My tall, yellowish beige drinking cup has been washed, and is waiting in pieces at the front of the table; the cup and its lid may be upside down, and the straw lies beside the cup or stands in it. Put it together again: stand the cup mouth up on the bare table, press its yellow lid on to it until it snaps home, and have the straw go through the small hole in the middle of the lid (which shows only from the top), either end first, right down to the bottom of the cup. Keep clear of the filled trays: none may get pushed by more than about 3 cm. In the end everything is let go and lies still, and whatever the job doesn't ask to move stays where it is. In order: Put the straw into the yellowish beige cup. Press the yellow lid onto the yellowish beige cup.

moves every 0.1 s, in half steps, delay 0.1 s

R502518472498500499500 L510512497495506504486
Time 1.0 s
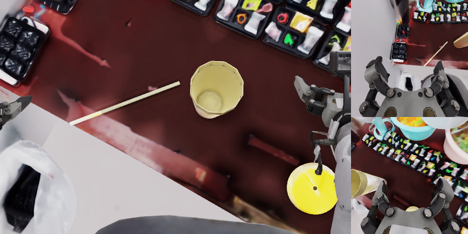C581 R569716307495560580600503504121e568709182 L423709301529558576592503462121e417698180

R505534446498498499500 L517524495490514509486
R509558412493496498500 L527536494486522515468
R513570390491498498500 L534544494484526515475
R513578381489498497500 L538548493482528518462
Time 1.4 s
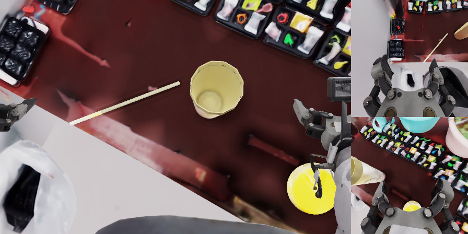C581 R570724295494561579600503505121e567706170 L427715300532567567587506451092e412697183

R512580380489496497500 L537550491480528518474
R512578380489496497500 L547560490477536521463
R514578377489498497500 L555570488472542525475e426476574
R512578378489498497500 L562578486469546530479e423468598
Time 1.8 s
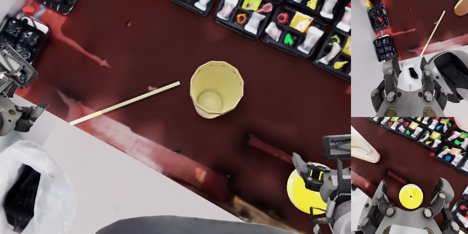C581 R572738272493565576600501508121e565694147 L435727297535581547572508431046e404696193

R512580378489498497500 L562586484467552535490
R511568397489498499500 L561590486469548530495
R508556414489498499500 L558590493473542527500e510494610
R507530452 L539578497484524515500e501490573
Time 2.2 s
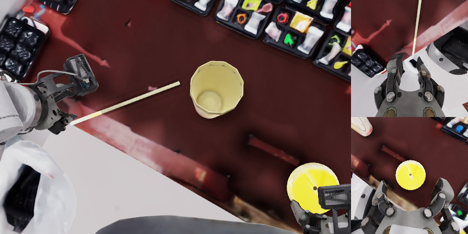C581 R574751251492569572599500510121e564681133 L448746293526595515544503410031e397693212

R503512480 L514560504495510506500
L499534502
L502510499e498496507
L502498501e495494506
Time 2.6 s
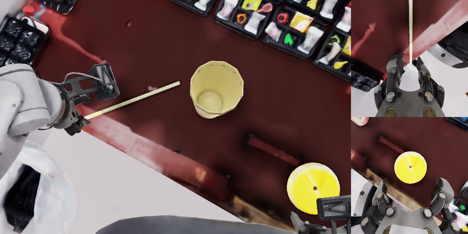C581 R574754247492571571599500511121e563678131 L451756293523597509537500407031e398692220

hold
hold
hold
R499510511 L500524500500500500494
R498520521 L497548497501500502494
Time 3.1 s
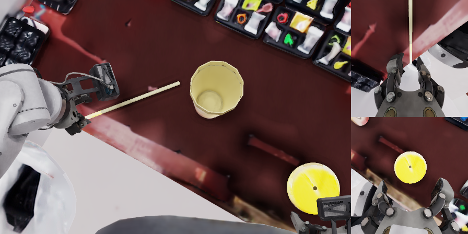C581 R575754247493570571599500511121e563678131 L451756293523597509536500407031e397692220

R495530531 L500552492498500501493e497496505
R494534535 L504544493e495494510
R494532535 L496522499499500502476
R493528533 L498506501499500502477
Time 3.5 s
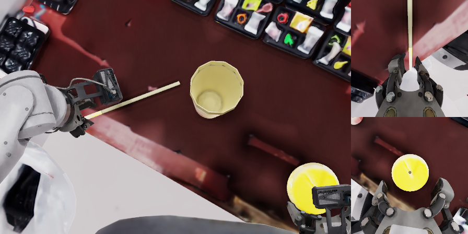C581 R574760253493571570599500510121e564685136 L451765293523597509537500407017e397691221

R495522526 L500500500500500500489
R496518522 Le490490507
R500510513502500499460 Le490490507
R499504504502500499460
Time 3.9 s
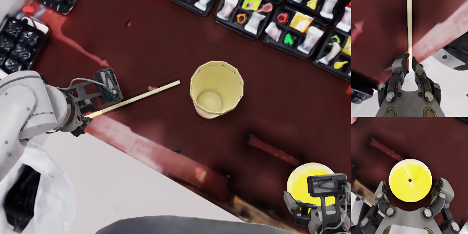C581 R573764258493570571599500510117e564689141 L451765293523597509537500407006e396691222

R498502501500500500460
R498502501500500500460
R498502501500500500460
R498476499 L498476499
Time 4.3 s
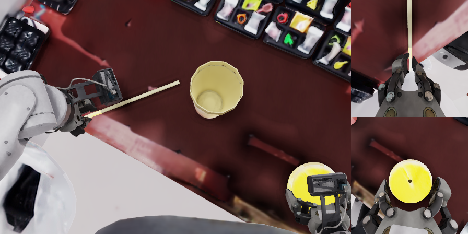C581 R573764258493570571599499510112e564689141 L451765293522597509537500407006e396690222

R498448501 L495452497
R483416522501490502490 L512422497485496479496
R468400541502482499490 L527402494471494459496
R454392564504476499490 L528398504469492451496e466454539
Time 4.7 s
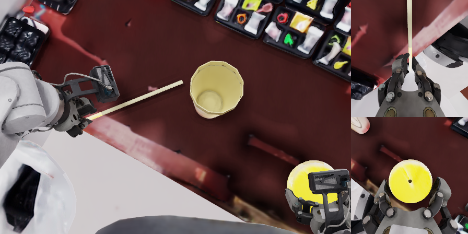C581 R571753259489571569599501515112e566689141 L454754290533594500537487408006e393687224

R443394573504470499490 L530406504464490448496e467450543
R435396584506468498490 L529412498462490449496
R434400586506466500490 L533414499462490449496
R431404591506464500490 L535414500458488450496
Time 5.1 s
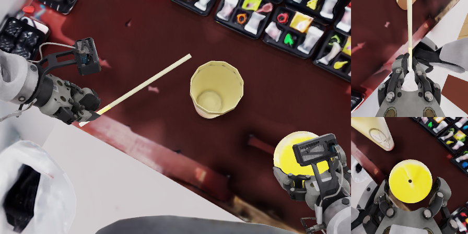C581 R558734273475572565594501535112e573697154 L462733289568571480529449419006e388680231

R434408595506466498490 L538412501457484452496e493478527
R431414598506464498490 L540414503452480458496e492476521
R430418600506462498490e553506672 L532420503446480466496
R442432586506470498490e555486644 L535422506443478471496
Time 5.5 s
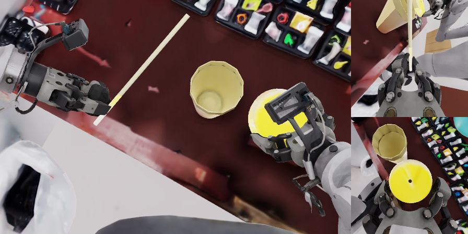C581 R543718290458571557582502558112e581706182 L470714289590534472514417446006e388677234

R458448571505476496490 L538422508443476475496
R478472538504488499490 L538424508440476480496e483486491
R494486514e538478522 L536428508439476485496e478480488
Re550474506 L532436509439478493496
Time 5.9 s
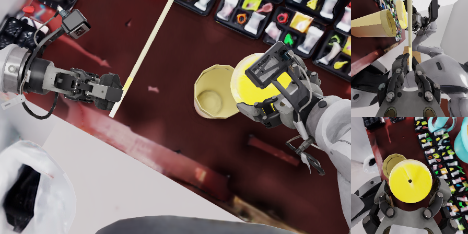C581 R536710301451570552573500568112e587704202 L477699291597508479505401484006e387677234

R506502500 L532436509438478494496
L531438512439478497496
Re529482506 L529442512437478500496
Re540474507 L529442512438480502496
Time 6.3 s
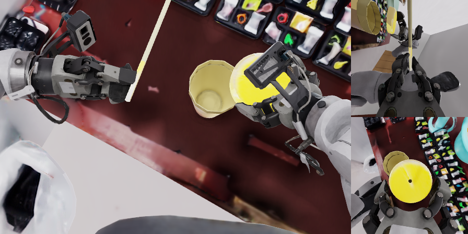C581 R535709301451569553573500568112e593701203 L485684296600497498498407537006e382674229

R506502498 L528444510437482504496
L529442512437480504496e500506485
L529442512438480504496e506514492
Re533476507 L530438510440482501496
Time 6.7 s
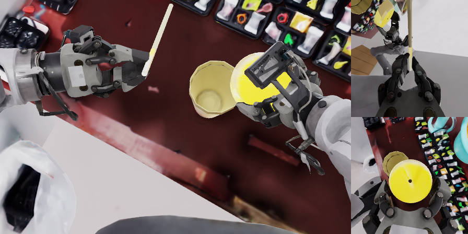C581 R536710301451570553573500568112e597698203 L491673300599504515491436576006e381672227

Re536472508 L531440512438482504496
R504502501 L531436512438482504496
L531436512438482504496
L527448507449486505496
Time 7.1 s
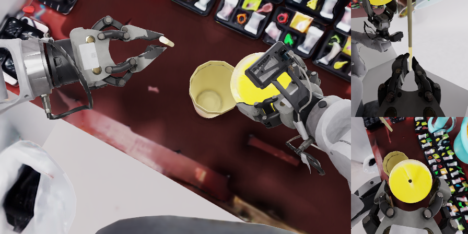C581 R536709301451570553573499568112e601695203 L496661304595516526478478595006e382671232

Re523482506 L523456506461490503496
Re523482506 L515474502482496501496
R504502501 L508488498
hold
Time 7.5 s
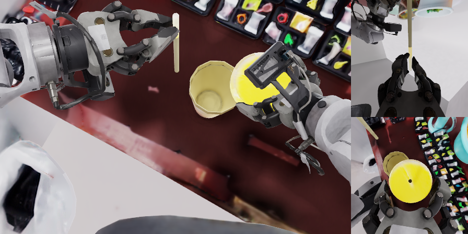C581 R536709301451570553573499568112e603694204 L500654305593524528471500596006e384668240

hold
hold
hold
hold
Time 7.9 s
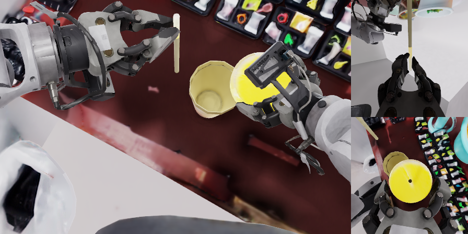C581 R536709301451570553573500568112e603694204 L500654305593524528472500596006e384668240

hold
hold
R477504501
R455506503498498499490
R427508501
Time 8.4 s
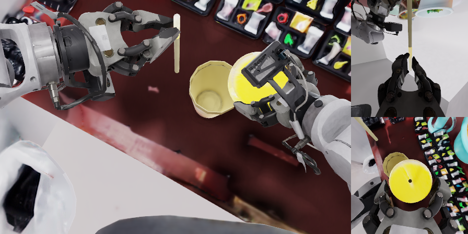C581 R533710301452570552573500568112e602694205 L500654305593524528472500596006e384668240

R414506505
R423516502
R442524501e480506518
R471530500e498500507
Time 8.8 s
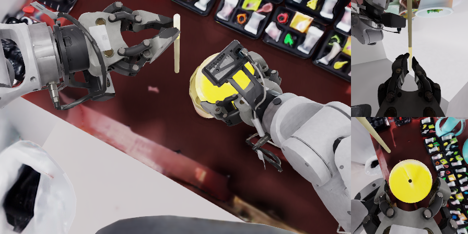C581 R519713302451570552573500569112e594698211 L500654305593524528472500596006e384668240

R491530498
R502530499
R501532498
R503530497
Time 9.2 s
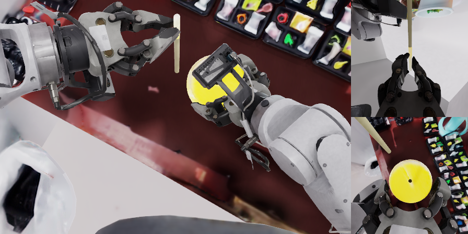C581 R517718302451570552573500569112e594698211 L500654305593524528472500596006e384668240

R503526495
R503522495
R504522493
R506524492
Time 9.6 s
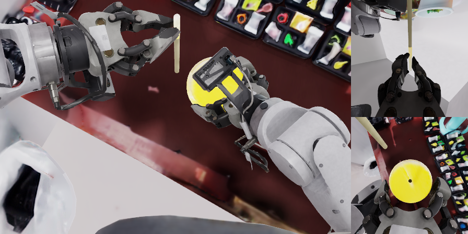C581 R517722302450569553573500569112e595698209 L500654305593524528472500596006e384668240

R505526490
R506524492
R504518493
R504518493
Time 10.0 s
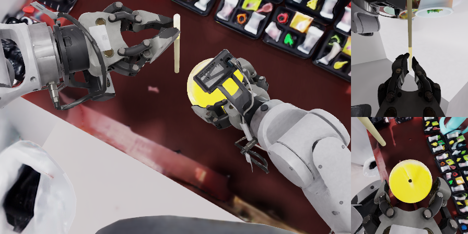C581 R517723302450569553573500569112e595698208 L500654305593524528472500596006e384668240

R504516493
R504516493
R504518493
R504518493
R504516493
R506510492495500497514
R507502489495500497510
R518466478498500499508
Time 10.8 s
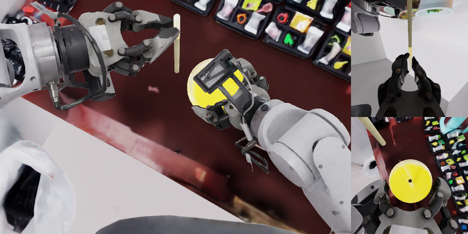C581 R518723302451570552572500569115e595698208 L500654305593524528472500596006e384669240

R526426474
R556414477507506502500 Le512520497
R578418481510512505500 Le514524498
R608464485515518508500 L524492495
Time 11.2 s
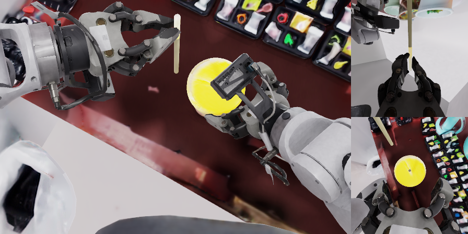C581 R525710297450568554574501567120e601694203 L500654305593524527472500596006e386670241

R624506488518522511500 L545488491
R609546482511520507500 L574478482
R583556484508516506500 L586476481e582538553
R542540487501508504500 L572496481e570542531
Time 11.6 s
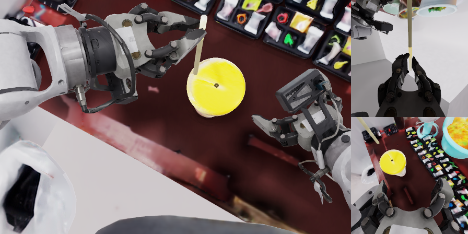C581 R546709296453556569583500556120e611687184 L510652303593525528471500596006e392674246

R516520491 L548516486
L520530496
L506532500
L499522502
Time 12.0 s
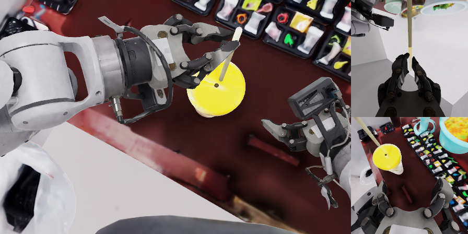C581 R550713294455556570584501554120e612685179 L519654301593524527472499596006e400679249

L499510502
L497504503
L497504503
L497502503
L497502503
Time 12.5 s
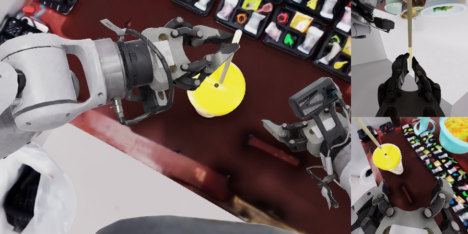C581 R550713294455556569584501554120e612685179 L519656301593524527472500596006e400679248

hold
hold
hold
hold
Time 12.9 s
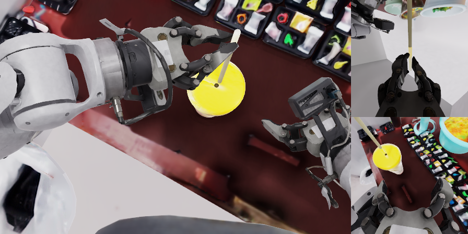C581 R550713294455556569584501554120e612685179 L519657301593524527472500596006e400680247

hold
L498512501
L494524502
L496530501
L497530503
L498518501
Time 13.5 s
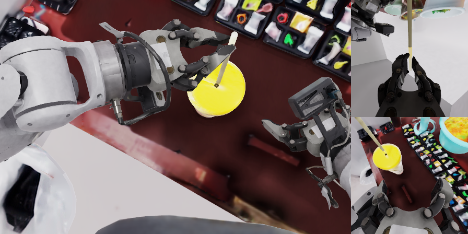C581 R550713294455556569584501554120e612685179 L518660301593524527472499596006e400681245

L498508501
hold
hold
L500506500
L499508498
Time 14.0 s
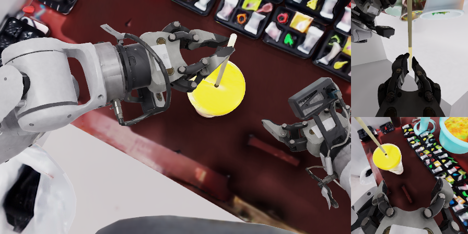C581 R550713294455556569584501554120e612685179 L518662301593524527472500596006e399681245

L499510498
L500512500
L500512500
L498514501
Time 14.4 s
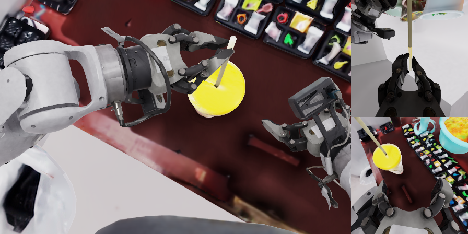C581 R550713294455556569584501554120e612685179 L518664301593524527472500596006e399682244

L498512501
L500510500
L500506500
hold
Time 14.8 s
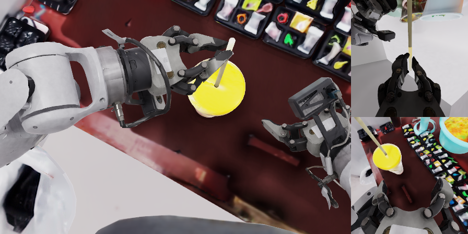C581 R550713294455556569584501554120e612685179 L518666301593524528472500596006e399682243

hold
hold
L500516500
L500530500
L500562500
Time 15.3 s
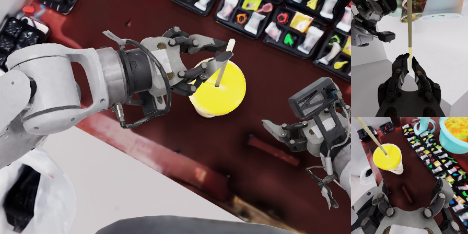C581 R550713294455556569584501554120e612685179 L518667301593524528472499596006e399682242

L500586500
L500606500
L502608499
L502608499
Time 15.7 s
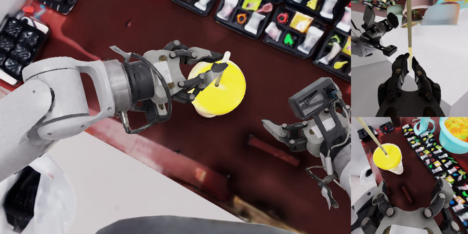C581 R550713294455556569584501554120e612685179 L518685302593524528472498596006e398686236

L504606499
L504594499e522526475
L503580497e523524479
L502550499
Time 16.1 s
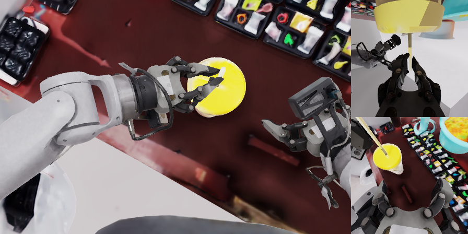C581 R550713294455556569584501554120e612685179 L519705302593524527472499596006e400690231

L502532501
L504512499
L504502499
hold
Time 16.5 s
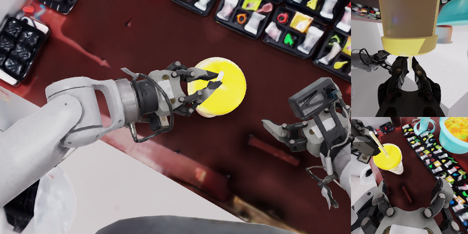C581 R550713294455556569584501554120e612685179 L519711302593524528472500596006e402692230

hold
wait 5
L500500500498502501514
L500500500498502501512
L499500502500500500509
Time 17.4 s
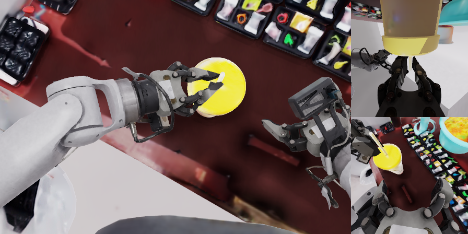C581 R550713294455556569584501554120e612685179 L519710301593524527472500596011e402692230

hold
hold
hold
hold
L498500499500500500519
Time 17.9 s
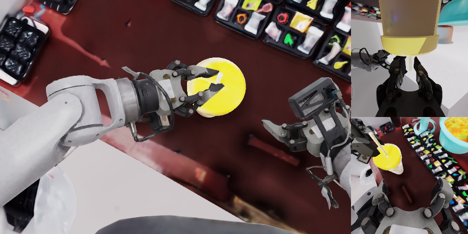C581 R550713294455556569584501554120e612685179 L519710302593524527472500596016e402692230

L498500499500500500519
L466496489500500500511
L436490481
L421492480
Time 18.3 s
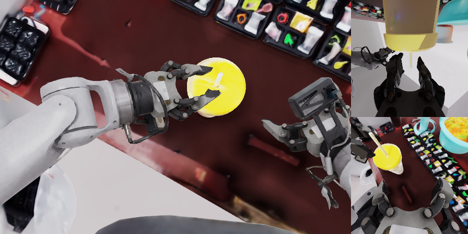C581 R550713294455556569584501554120e612685179 L515710300593524527473501596034e399690228

L424490477
L436494480
L449496484
L472498491
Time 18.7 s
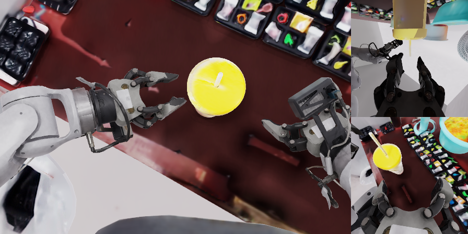C581 R550713294455556569584501554120e612685179 L501708296593524527472500596034e388683222

L491498497
L499498496
hold
hold
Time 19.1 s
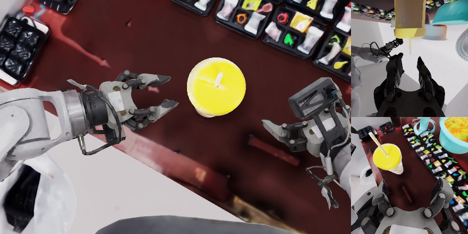C581 R550713294455556569584501554120e612685179 L499708296593524527472500596034e386681221

hold
hold
hold
hold
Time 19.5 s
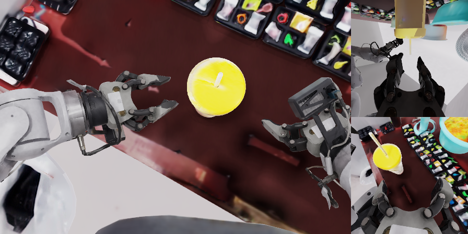C581 R550713294455556569584501554120e612685179 L499707296593524527472500596034e385681221

hold
hold
hold
hold
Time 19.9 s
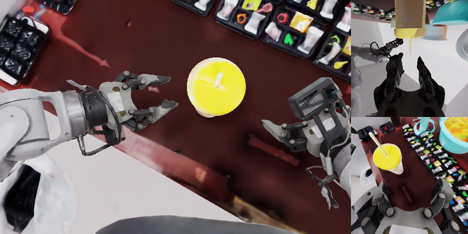C581 R550713294455556569584501554120e612685179 L498707295593524527472500596034e385681221

hold
hold
hold
hold
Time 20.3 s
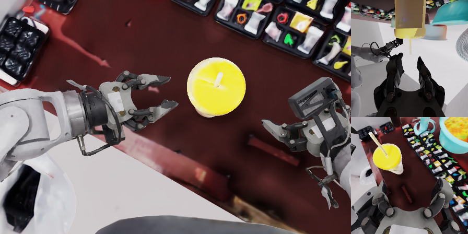C581 R550713294455556569584501554120e612685179 L498707295593524527472500596034e385681221

done
